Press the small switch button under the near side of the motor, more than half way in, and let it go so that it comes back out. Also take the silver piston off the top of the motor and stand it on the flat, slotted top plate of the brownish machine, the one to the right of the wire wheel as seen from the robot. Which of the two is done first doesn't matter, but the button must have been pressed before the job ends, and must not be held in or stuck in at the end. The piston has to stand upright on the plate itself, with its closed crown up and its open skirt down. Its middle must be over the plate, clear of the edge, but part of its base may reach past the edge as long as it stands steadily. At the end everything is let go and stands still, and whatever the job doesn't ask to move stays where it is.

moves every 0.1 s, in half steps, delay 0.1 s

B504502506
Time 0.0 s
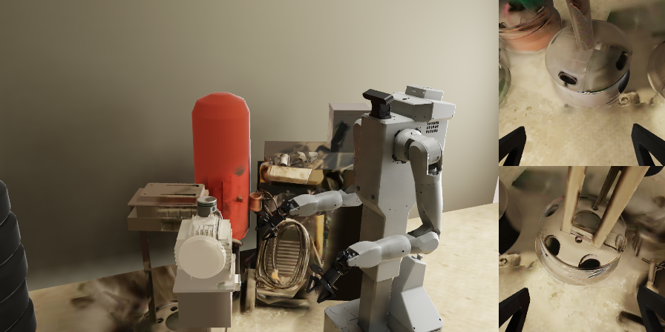C520 R510797790427565481463484591089e652761836 L565797652433564464464515592089e702761716 E500524

R500502506 L498496499 B509503511
R500502506 L498496499 B514505516
R500502504 B517506518
R498502504 B518507518
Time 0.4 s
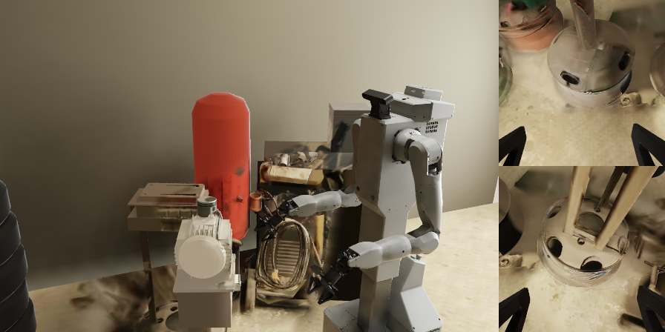C520 R508797786427565480461484591089e650761835 L566797649433564463463515592089e701761715 E500524

R498502505 B518508518
R500502504 B518508518
B518508518
B518508518
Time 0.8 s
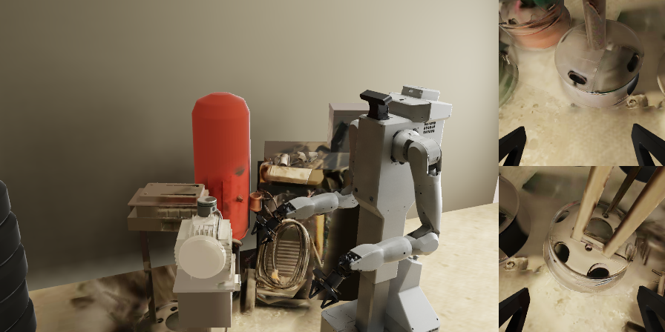C520 R505797776428565477457484589089e644761831 L568797642435564460459515590089e700761713 E500524

B518508518
B518507518
B519507518
B519507518
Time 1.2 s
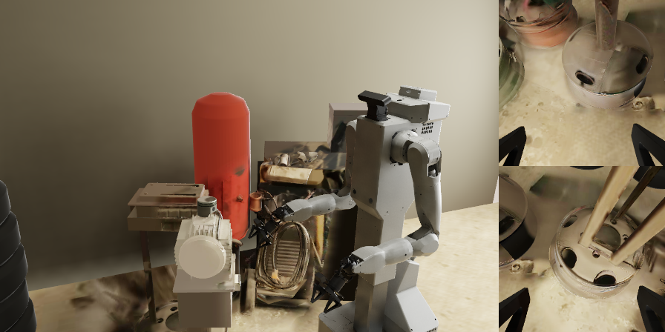C520 R501797766429565474454484587089e638761826 L569797635436564458456515589089e699761711 E500524

B519508518
B518508518
B518508518
B518508518
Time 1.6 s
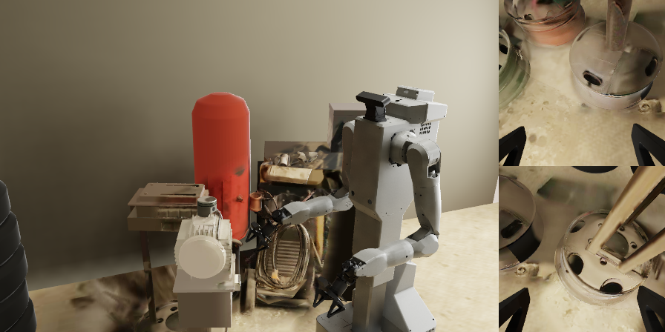C520 R498797756430565471451484586089e633761821 L571797627438564455452515587089e698761708 E500524

B518507518
B519507518
B519507518
B519508518
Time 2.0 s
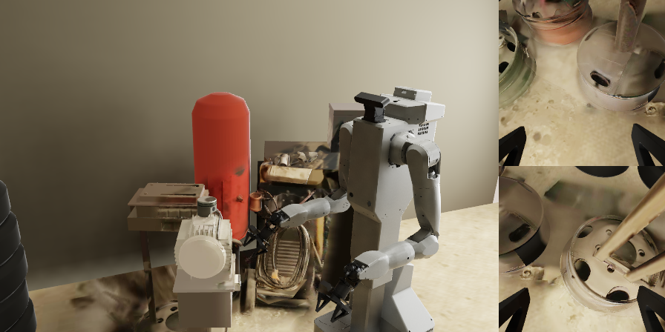C520 R495797745431565468447484583089e627761816 L573797619440564452449515585089e697761706 E500524

B519508518
B518508518
B518507518
B518507518
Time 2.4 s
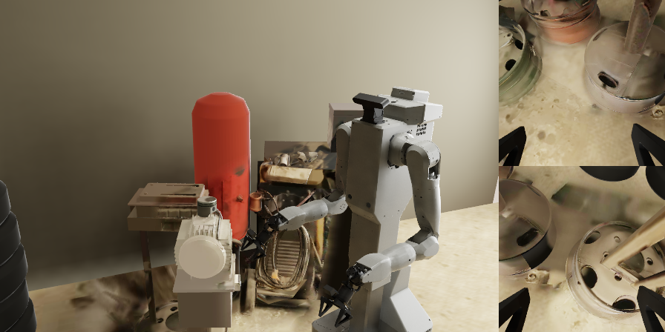C520 R493797736432565466444484582089e622761811 L576797613442564450446515583089e696761704 E500524

B518507519
B519508518
B519508518
B514506513
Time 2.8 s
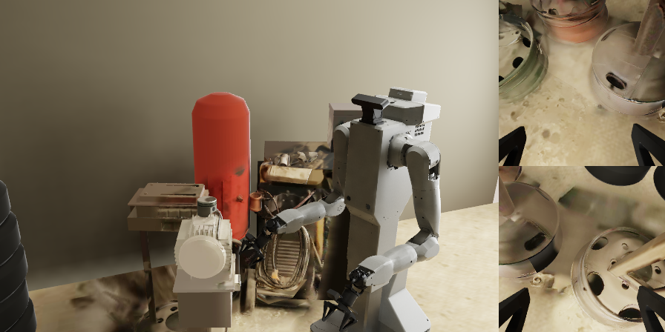C520 R491797724434565463441484579089e617761806 L579797605444564448442515580089e695761701 E500524

B509504507
B505502503
hold
hold
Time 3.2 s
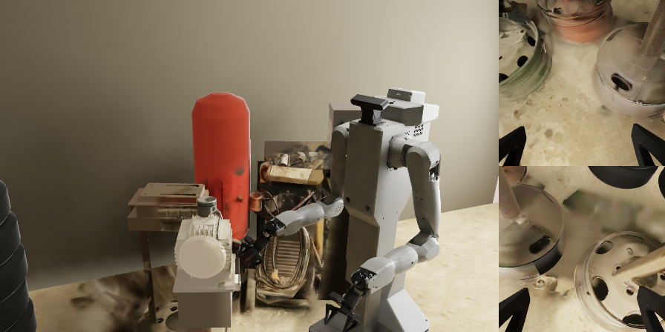C520 R490797720434565462440484578089e615761803 L580797602445564447441515580089e695761700 E500524

hold
hold
R499486492 L491500498500506503460
R499472484497498500500 L480500497499510507460
R498452473495498504500 L469498494499516512460
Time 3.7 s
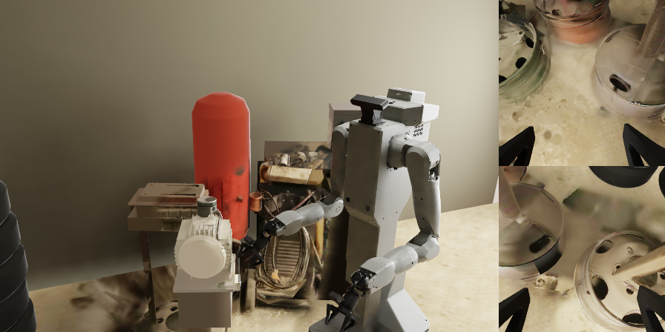C520 R490796720434565462440484578089e615761803 L578797603442563448443514581064e695761699 E500524

R497440465494496505500 L465498490499518514460
R499436462494496505500 L460496489499520514462
R498436463492498504500 L460496489500520513479
R501436463492498504500 L457496490500520513500
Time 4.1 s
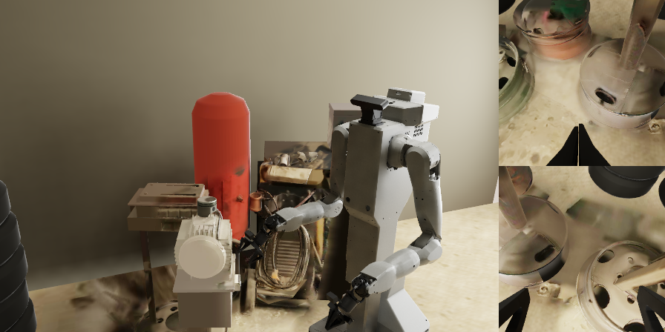C520 R490785714433562459439485578089e613761801 L570797602428556459455508589000e695760692 E500524

R502436461492496504500 L459496488499518514500
R501436460493496502500 L460496489499518514500
R498438463493496502500 L460496489500518513500
R499434462492496504500 L460496489499518512500
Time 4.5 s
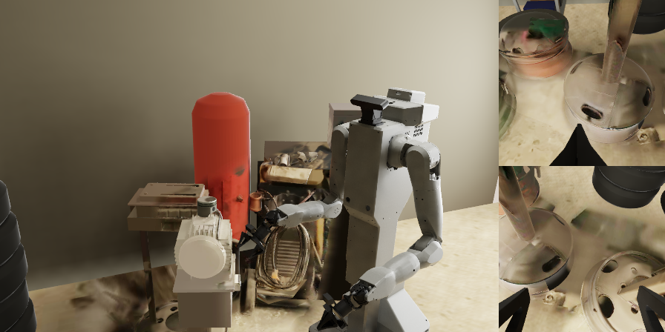C520 R490775709433559455437487577089e612761798 L563797601419549468465504594000e692759686 E500524

R502434461492496504500 L459492488499516512500
R502438461493498502500 L457492490499516512500
R501436460492498504500 L457492490500516513500
R501434460492496504500 L459492488499516512500
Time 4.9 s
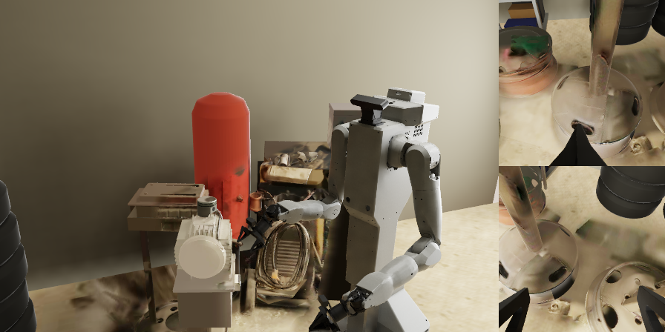C520 R490763702433556451436489576089e609761794 L555796601412542478476502597000e687758679 E500524

R501436463494496505500 L459492488500514510500
R500436464494496505500 L459490488500512510500
R500434464493498502500 L457488490500512510500
R500422457492496504500 L456470491500512510500
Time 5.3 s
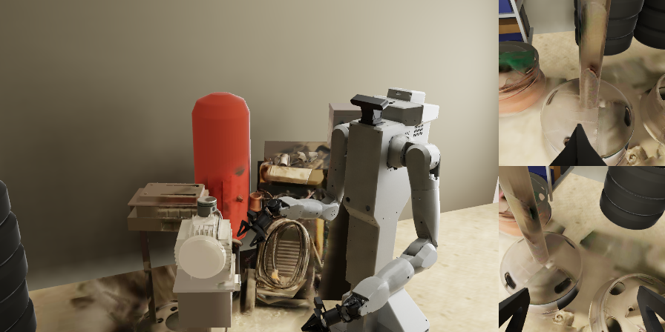C520 R491752696432552448435490575089e606761789 L547795599407535487486501599000e681756674 E500524

R502406446488494506500 L456450491499512507500
R501392440488494506500 L456434491499510507500
R501386437488496506500 L453428492499508507500
R502380436488494506500 L456424489499506507500
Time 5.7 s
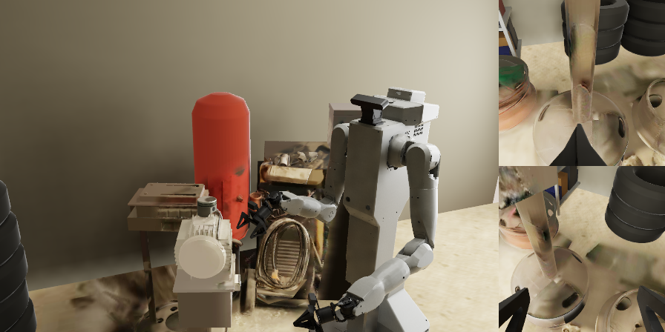C520 R491733685432545442432493573089e599757782 L538785598405530495495500600000e674752669 E500524

R502376436488494506500e389446523 L456424491499506507500
R500374442491496505500e351442546 L455424496501506506500
R494370442493494509500e339442538 L454424497499506504500
R487356442491494511500e350438508 L454426497
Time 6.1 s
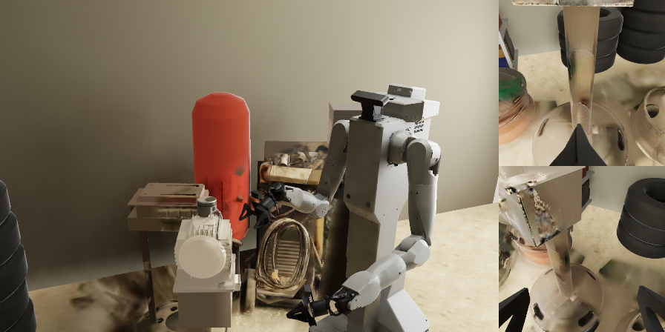C520 R494718673434540436429498571089e588751780 L532775596404527498498500600000e668747665 E500524

R486344436489494511500e370436475 L455424496
R491346433487494513500e396436455 L455424496
R497356429487494510500e417440441 L454426497
R499364433488494509500e431440436 L454426497
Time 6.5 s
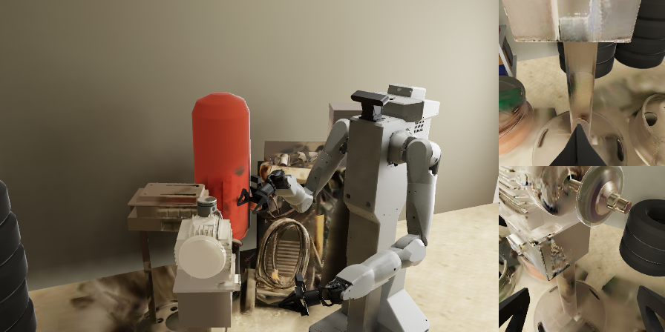C520 R493695663434533432427498569089e568742777 L524762595404527499499500600000e662744662 E500524

R496368439488494509500 L452424496
R498374440488494509500 L454424495
R503380437487494507500 L454422495
R507400445489494504500e450440456 L461436495
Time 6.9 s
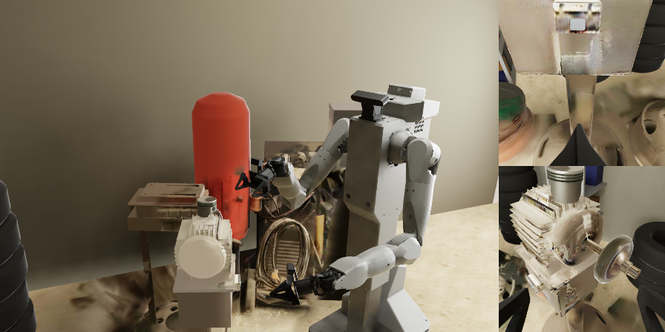C520 R492671652435523428425498567089e557732766 L515750594404527499499500600000e656740659 E500524

R506418456492496504500e447442477 L465446496
R491450475 L470468500
R476474492502502501500 L474484500
R482492491e467468510 L479496501
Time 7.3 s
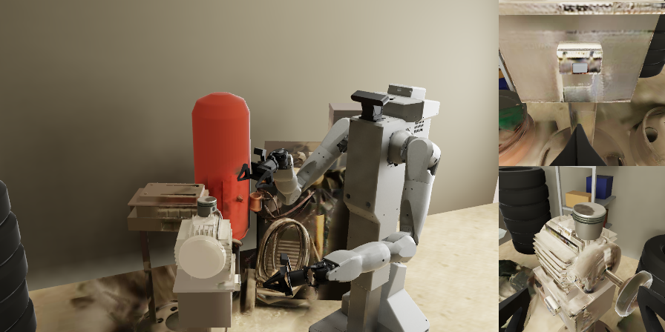C520 R494659642438519424423500564089e550723759 L509740593403525499499501600000e650737657 E500524

R487494490e461466518 L482496501
R486486499 L487494500
R486488499501502498500 L486492502
R489490494e467466513 L484494501
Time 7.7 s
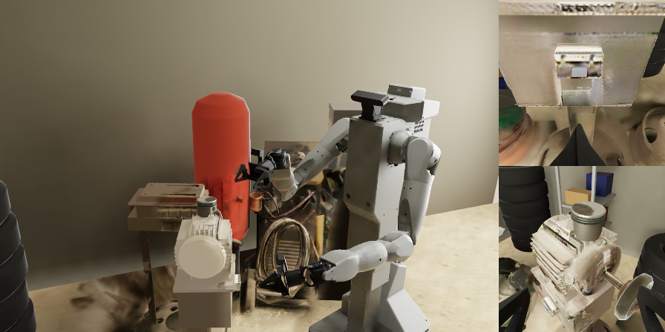C520 R492660641438521425423500564089e544718762 L506741593403526499499500600000e647736657 E500524

R490490490e461460518 L482496501
R487484500 L486494502
R481484508 L492492501
R492492504e488486506 L497494500
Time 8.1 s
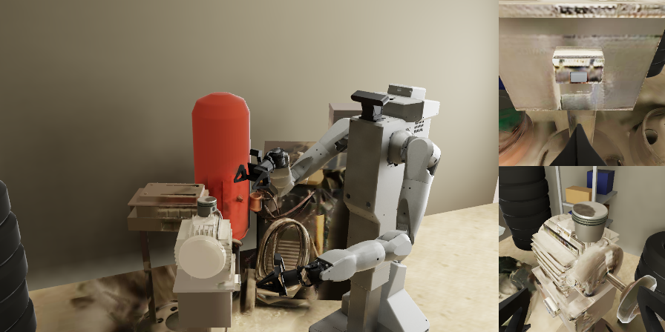C520 R491659639438522424423500563089e541715763 L504741594403526499499500600000e645735657 E500524

R497494500e491488505 L498496499
R495492504
R496492502 L499496502
R500494500 L499494502
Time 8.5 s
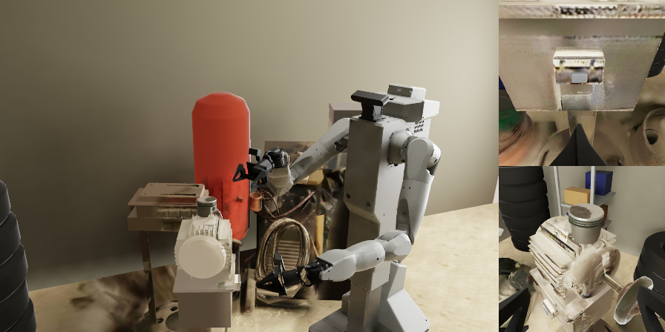C520 R490659640438522425423500564089e540714764 L504741594403526499499500600000e645735657 E500524

R500496500 L499496502
R499496502
R499496502 L500496500
L500496500
L500496500
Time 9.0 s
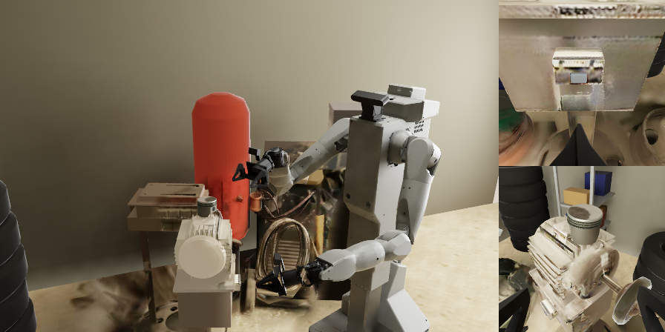C520 R490658640438522425423500564089e539713763 L504741594403526499499500600000e644734657 E500524

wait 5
R485500483505500496500 L483496499
R470504467511502493500 L467496497
R459500455512502491500 L453492499
R466494449510500490500e470434467 L453488502
R483494464505498494500e467442490 L470490500
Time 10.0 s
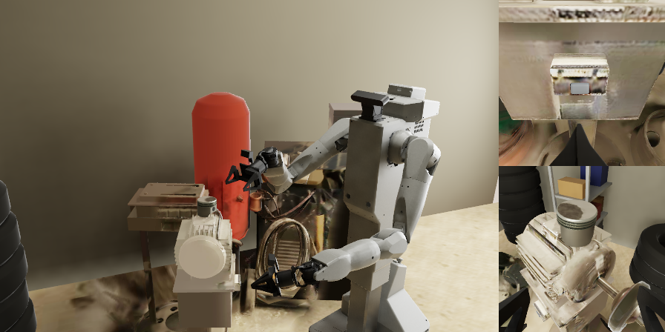C520 R483661634438530428424500565089e537708759 L498741593404526499499501600000e640731657 E500524

R474488475503500500500 L480492500
R459492484503504500500 L484498498
R466498479 L484502498
R486496479e479458501 L487496497
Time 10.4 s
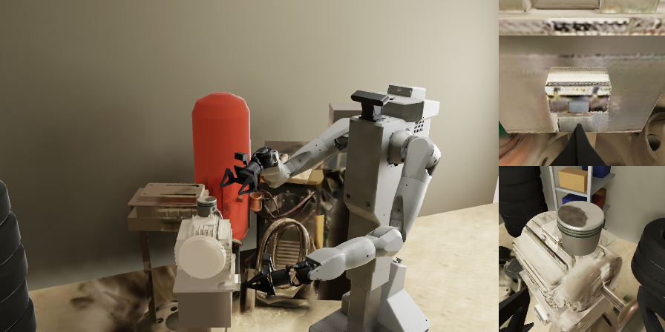C520 R478661629438534429424500565089e533700757 L494741593404526499499500600000e635729656 E500524

R496498476e476458504 L486494502
R488490486 L486496502
R471484498 L490498500
R482494494 L490496500
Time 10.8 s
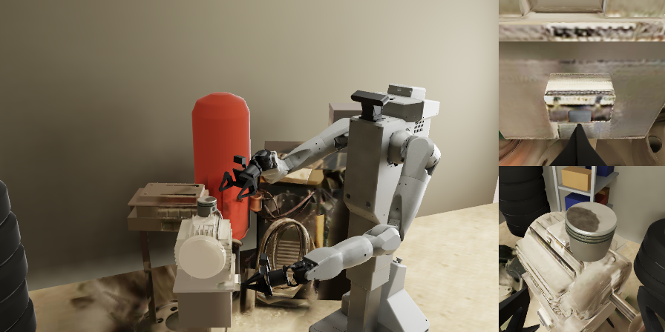C520 R477662624439534428423500564089e531695756 L491740593403526499499500600000e633727656 E500524

R489498489e485468503 L490496500
R490496487e484464505 L490498500
R489490494 L492498501
R486484502 L494498501
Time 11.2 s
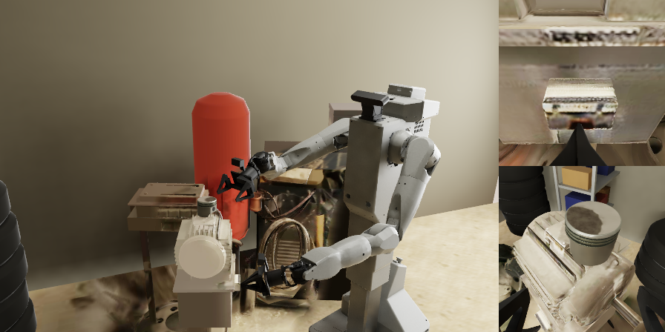C520 R476663621440534428423499564089e529691756 L490740593403526499500500600000e631726656 E500524

R494492501 L497498500
L497496500
hold
L496496499
L497496500
R500496500
hold
L498496499
L497498500
L497498500
L497496500
L497498500
R488498483498500496500 L508498499
R475500468496502492500 L517496501
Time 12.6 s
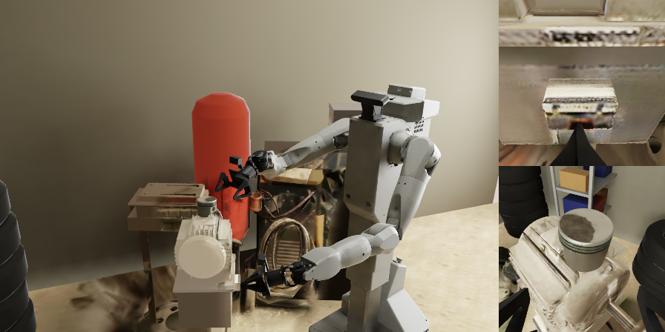C520 R474662621439534428424500565089e529689755 L489740593403526500500500600000e631726656 E500524

R464500455496504492500 L525498497
R470492444495502494500 L529502502
R475490448495502496500 L533504500
R474494455 L534504499
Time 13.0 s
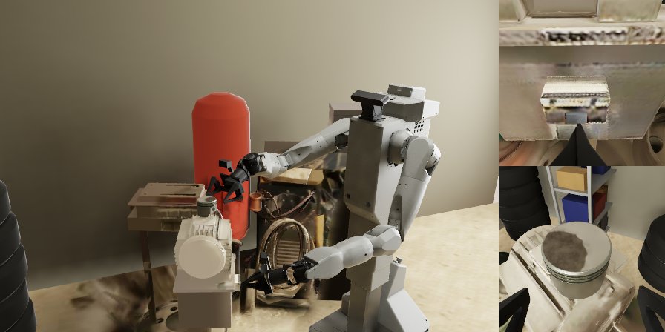C520 R465663613439535429426507567089e530685747 L493739594403526499499502600000e635728657 E500524

R476498459498500499500e508460463 L534504499
R472498461 L532504497
R473492466 L534504499
R480492467 L534504499
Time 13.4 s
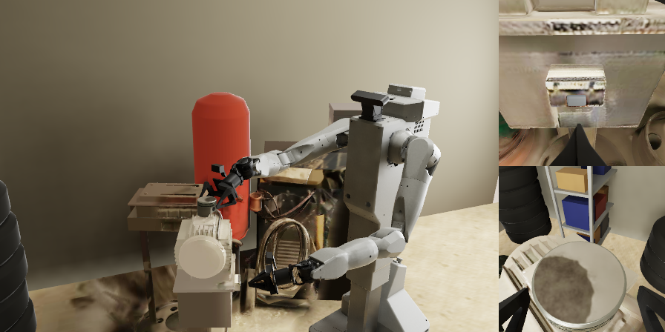C520 R460665606439535429426507567089e532679741 L497739594403526499499502600000e639731657 E500524

R492492478500500500460 L534504499
R503494490500500500460 L532504497
R505496496500500500460 L533502500
R501496498500500500468 L533502500
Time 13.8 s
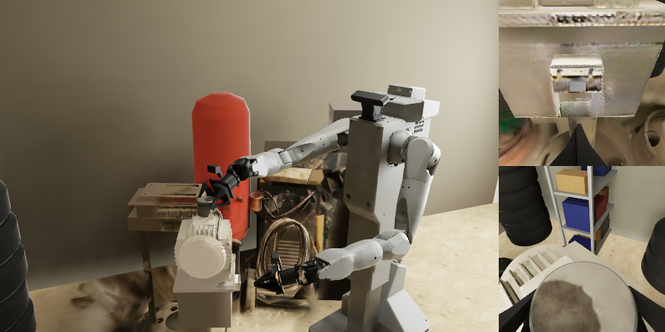C520 R457664603439535429426508567068e534676737 L502740594403526499499501600000e644734657 E500524

R501496498500500500468 L533498500
R501496498500500500468 L532498497
R503478500 L532486497
R501460498 L534476499
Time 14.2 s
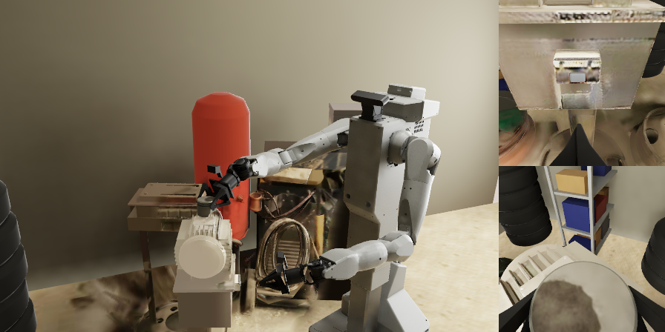C520 R457664603439535429426508567068e533675737 L508738594403526499499501600000e649736657 E500524

R500440500 L533466500
R502426497 L531462499
R502438497 L521478499
R502460497 L511494499
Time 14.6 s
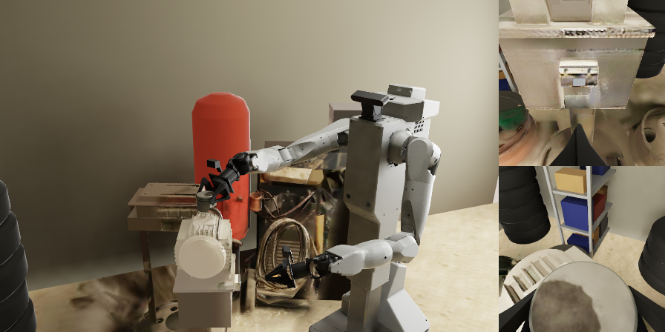C520 R457656604439536429426507567068e533672736 L512731594403525499499502600000e652737656 E500524

R502484497 L506502502
R502492497 L506504502
R502490497 L506504502
R501492498 L506502502
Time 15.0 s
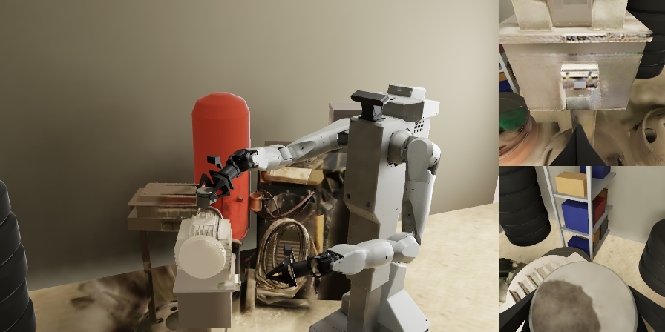C520 R457656603439536429426507567068e533671735 L513731594403525499499502600000e653737656 E500524

R501492498 L504500501
R500492500
R500492500
R500494500
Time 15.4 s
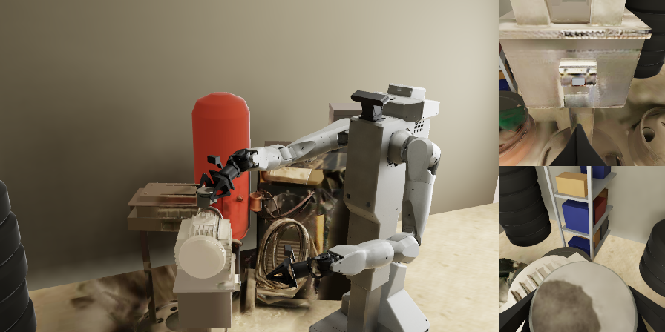C520 R458655603439535429426507567068e533671735 L513732594403526499500501600000e653738656 E500524

R500494500
R500494500
R500494500
R500494500
R500496500
R500496500
hold
hold
R500496500
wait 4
R493498522
R487498543501504498490
R477506566503506500490
R461518583504510501490
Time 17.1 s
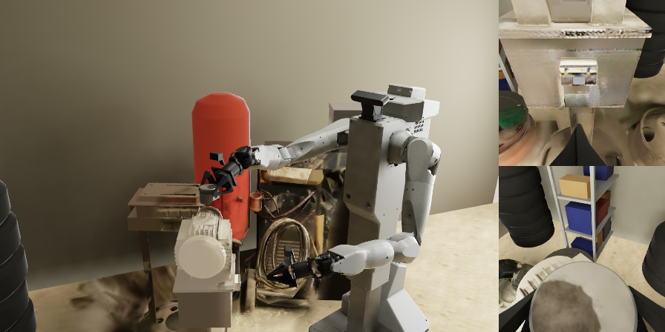C520 R459652606439534428426508567068e532673738 L513732594403526499500501600000e653738656 E500524

R462526585504508498490
R466528580504508498490
R472526575503506500490
R475526574501506498490
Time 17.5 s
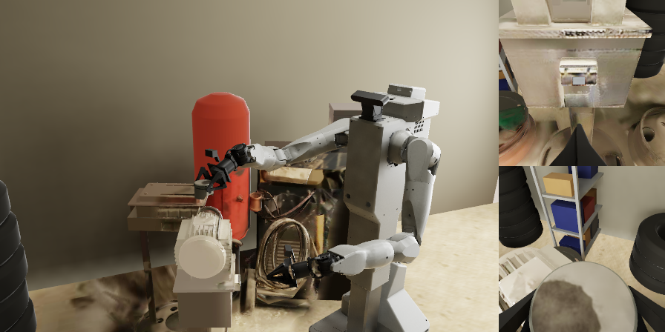C520 R453655621435535433430507571068e527678750 L513732594403526499500501600000e653738656 E500524

R474532576502508497490
R471536576504508498490
R472536575503508500490e484518566
R472534575503508500490e486514567
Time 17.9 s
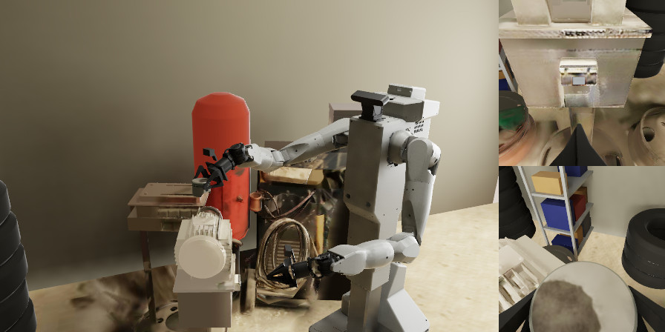C520 R449659634433536435433507574068e524684760 L513732594403526499500501600000e653738656 E500524

R470528578504508501490
R470528578503510500490
R474530576503508500490
R475534574504508498490
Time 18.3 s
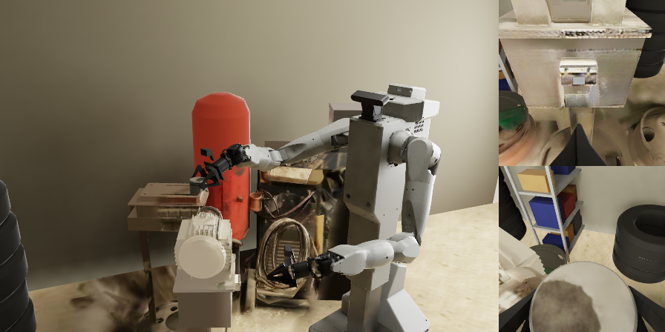C520 R444664649429536440437506578068e522687773 L513732594403526499500501600000e653738656 E500524

R474534576504508498490
R473530578503508500490
R473530578503508500490
R473532578503508500490
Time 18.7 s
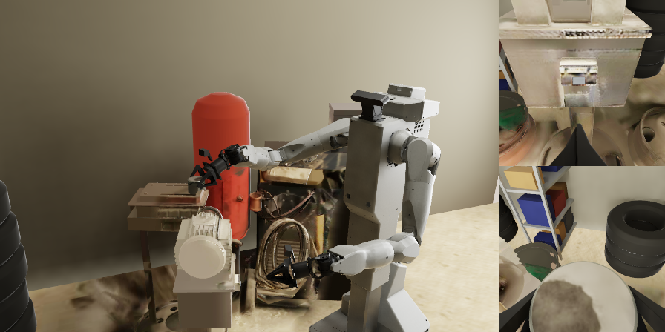C520 R441668661427537443440506580068e522690783 L513732594403526499500501600000e653738656 E500524

R473532578504508498490e500502566
R476530577504508498490e500500566
R472526579503510500490
R473526578503510500490
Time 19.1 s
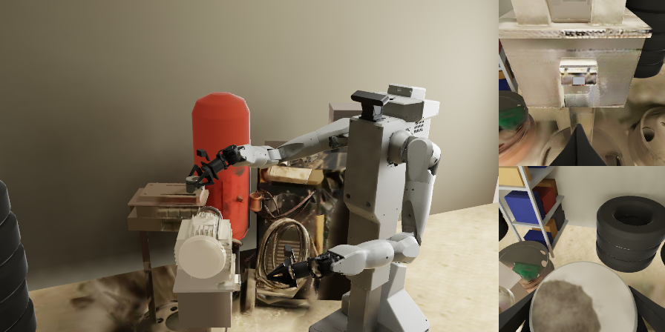C520 R437672674424538447444506583068e522691794 L513732594403526499500501600000e653738656 E500524

R476532577503508500490
R476532577503508500490
R474530579503508500490
R474528579503508500490
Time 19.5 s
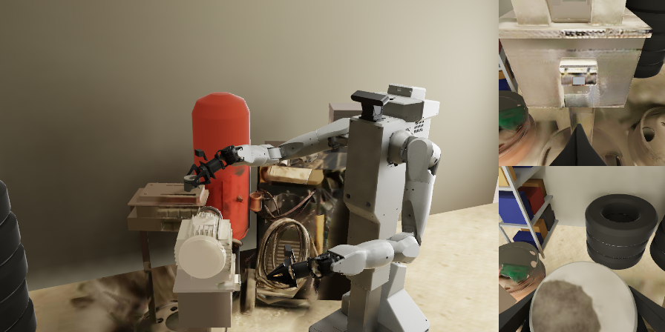C520 R432677688422538451449505586068e523692804 L513732594403526499500501600000e653738656 E500524

R476528577503508500490
R476530577504508498490
R476530577504508498490
R476528577503508500490
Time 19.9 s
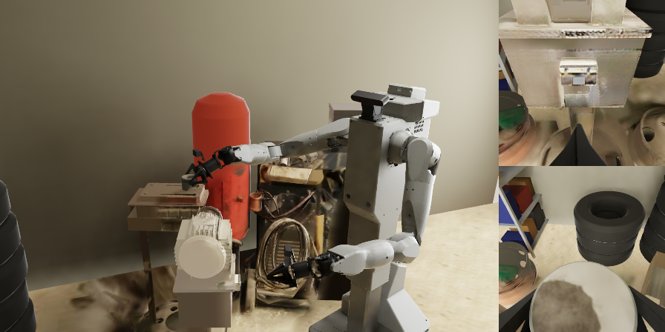C520 R428681701420539455453505588068e524693815 L513732594403526499500501600000e653738656 E500524

R477526578503508500490
R477528578503508500490
R477528578503508500490e518504545
R476528580504510498490e518506542
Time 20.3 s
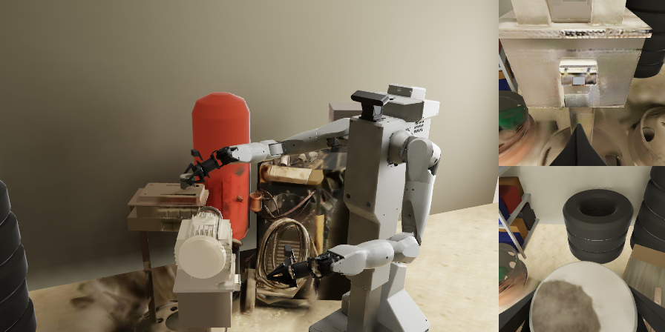C520 R423685717417539460458505591068e527692825 L513732594403526499500501600000e653738656 E500524

R478534577506510499490
R480536575504508498490
R478530577504508498490
R475524582503508500490
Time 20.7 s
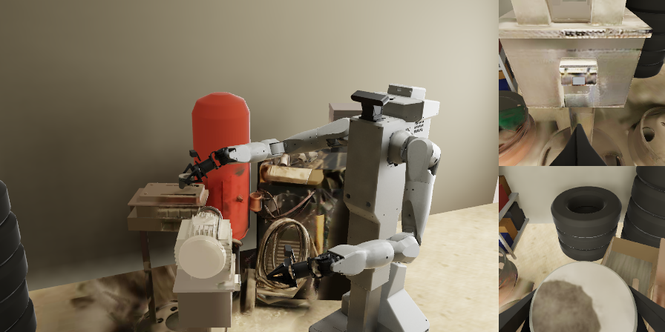C520 R419691730416540465463504593068e530692833 L513732594403526499500501600000e653738656 E500524

R475522582503508500490
R476528583504508498490
R475528582504508498490
R475528582504510501490e519496535
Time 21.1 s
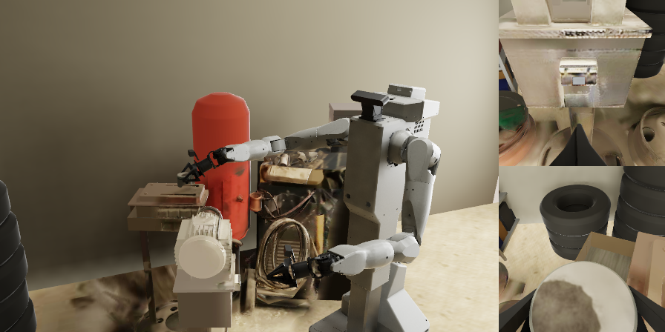C520 R415695743414540468467504594068e533690840 L513732594403526499500501600000e653738656 E500524

R476526583504510501490e518496532
R479532580504508498490
R480536578505508496490
R476526583504510498490
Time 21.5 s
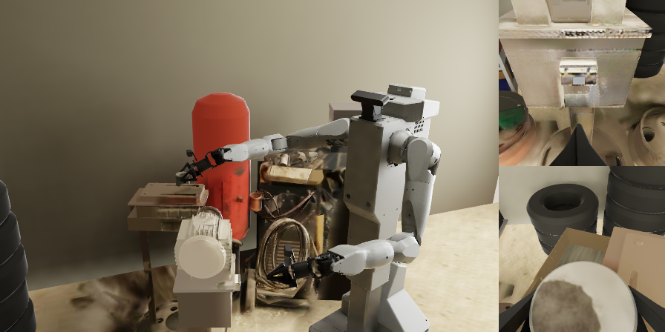C520 R411700756413541473472503596068e536689846 L513732594403526499500501600000e653738656 E500524

R475520584503508500490
R475522584503508500490
R478526584504510501490
R478526581506510499490
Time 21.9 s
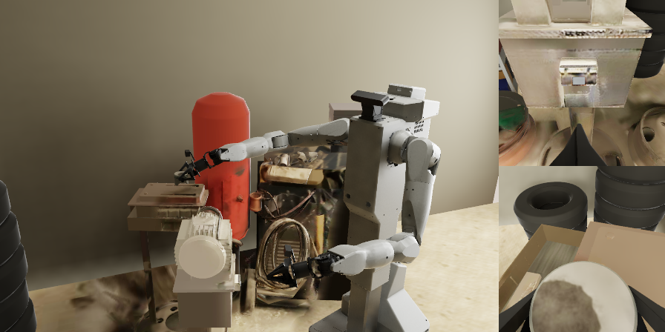C520 R407703769412541477476503597068e538686851 L513732594403526499500501600000e653738656 E500524

R482538572504506498490
R483544565503506500490
R489552550e512512507
R494556534e512518501
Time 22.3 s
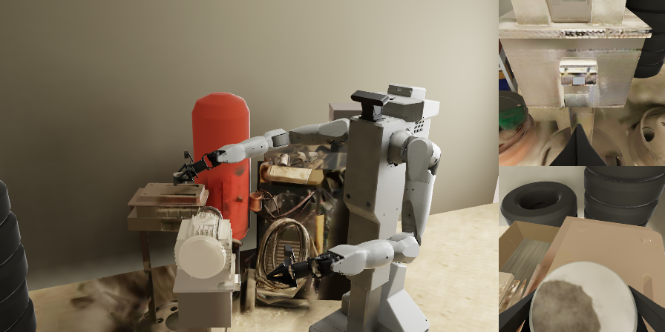C520 R404709780411541481480502598068e540685854 L513732594403526499500501600000e653738656 E500524

R497548518
R502542504
R501528506
R499522507
